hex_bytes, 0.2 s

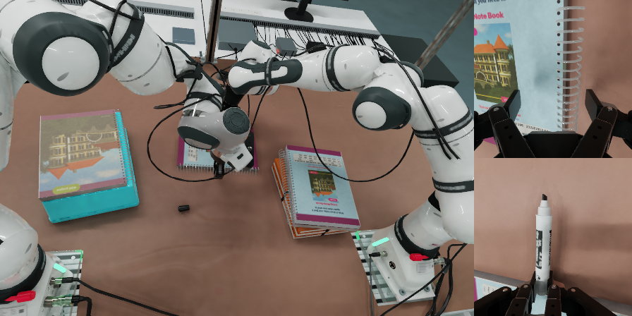R 78 847 838, -29 95 -9, 95 29 7, 16. L 83 830 612, -2 95 32, 4 32 -95, 78. Camera 865, 15 78 61, 98 -18 0

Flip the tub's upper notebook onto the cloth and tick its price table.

7F9807814800800800FFF7FE7FB7FD8008008001EB
